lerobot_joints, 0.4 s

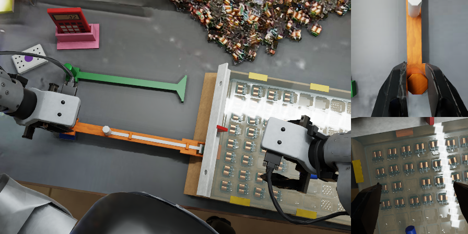R joints -58 -58 47 -14 18 37 70, 251 -89 99, -10 45 -89, 99 16 -2, 79. L joints 11 125 -48 -11 -48 -32 -25, 136 256 63, 13 -44 -89, -96 -29 1, 18. Camera 100 17 724, 20 11 -97, 47 -88 0
{"right_j1.pos": -58.0, "right_j2.pos": -58.5, "right_j3.pos": 47.4, "right_j4.pos": -14.0, "right_j5.pos": 17.8, "right_j6.pos": 37.4, "right_j7.pos": 70.4, "right_grip.pos": 99, "left_j1.pos": 11.2, "left_j2.pos": 124.8, "left_j3.pos": -48.0, "left_j4.pos": -11.3, "left_j5.pos": -47.8, "left_j6.pos": -31.7, "left_j7.pos": -25.1, "left_grip.pos": 23}

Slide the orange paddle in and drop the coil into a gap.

{"right_j1.pos": -57.7, "right_j2.pos": -58.6, "right_j3.pos": 47.3, "right_j4.pos": -13.8, "right_j5.pos": 17.5, "right_j6.pos": 37.4, "right_j7.pos": 70.2, "right_grip.pos": 100, "left_j1.pos": 3.8, "left_j2.pos": 123.8, "left_j3.pos": -48.0, "left_j4.pos": -19.7, "left_j5.pos": -46.9, "left_j6.pos": -21.2, "left_j7.pos": -24.0, "left_grip.pos": 0}
